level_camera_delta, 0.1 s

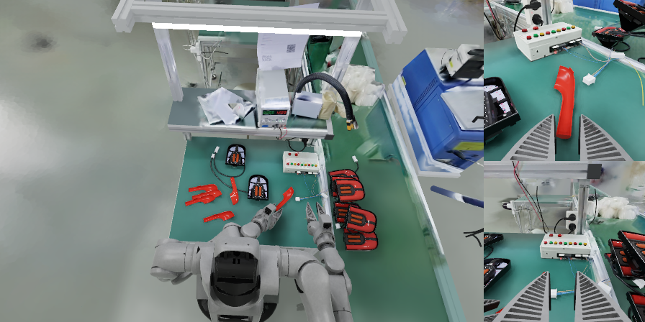R 354 1207 477, -1 42 91, 100 0 1, 35. L 204 1346 514, 51 61 61, 77 0 -64, 33. Camera 1384, 1 86 51, 100 -1 0

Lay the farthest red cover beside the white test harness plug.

R500500500500500500501 L491467489503501498517
